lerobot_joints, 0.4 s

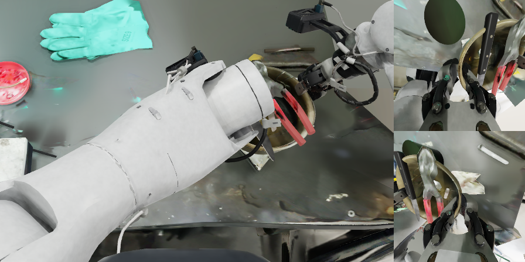R joints 28 -51 -16 -53 33 -13 88, 544 -273 168, 7 39 -92, 46 -83 -32, 8. L joints 122 108 -132 -68 -138 50 -14, 466 -118 172, 31 -14 -94, 41 -87 26, 9. Camera 151 1 871, 40 -9 -91, -4 -100 8
{"right_j1.pos": 27.9, "right_j2.pos": -50.5, "right_j3.pos": -15.8, "right_j4.pos": -52.8, "right_j5.pos": 32.9, "right_j6.pos": -12.8, "right_j7.pos": 87.9, "right_grip.pos": 7, "left_j1.pos": 122.4, "left_j2.pos": 107.9, "left_j3.pos": -132.0, "left_j4.pos": -68.3, "left_j5.pos": -137.6, "left_j6.pos": 49.6, "left_j7.pos": -13.8, "left_grip.pos": 7}

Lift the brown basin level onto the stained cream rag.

{"right_j1.pos": 25.8, "right_j2.pos": -50.8, "right_j3.pos": -21.9, "right_j4.pos": -49.6, "right_j5.pos": 35.5, "right_j6.pos": -18.1, "right_j7.pos": 83.6, "right_grip.pos": 0, "left_j1.pos": 129.1, "left_j2.pos": 112.8, "left_j3.pos": -130.5, "left_j4.pos": -62.7, "left_j5.pos": -139.1, "left_j6.pos": 48.5, "left_j7.pos": -11.4, "left_grip.pos": 0}
